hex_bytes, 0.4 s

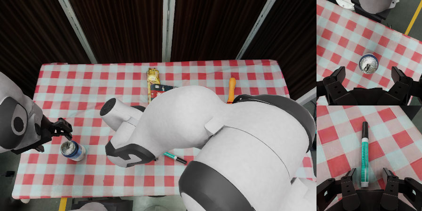R -14 879 168, 46 85 -26, -42 -5 -91, 50. L -345 686 159, 9 98 -19, -91 0 -41, 85. Camera 899, -1 92 39, 100 1 0

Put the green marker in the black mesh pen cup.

8077FF8088067FB8066A8800800800800800800000
